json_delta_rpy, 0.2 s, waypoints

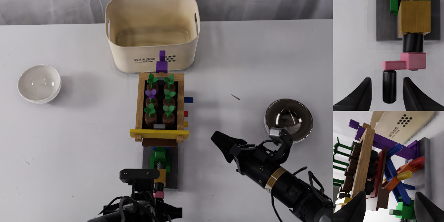R 325 -139 167, 72 64 -27, 8 -47 -88, 53. L 212 37 67, 34 -2 -94, -6 -100 0, 34. Camera -3 -4 968, 45 -1 -89, -3 -100 0

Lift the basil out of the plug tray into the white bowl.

{"right": {"position": {"x": 0.1, "y": -0.2, "z": 0.2}, "rotation": {"roll": -0.1, "pitch": -0.1, "yaw": 0.0}}, "left": {"position": {"x": -0.6, "y": -0.3, "z": 3.3}, "rotation": {"roll": -0.4, "pitch": 0.1, "yaw": -0.4}}}
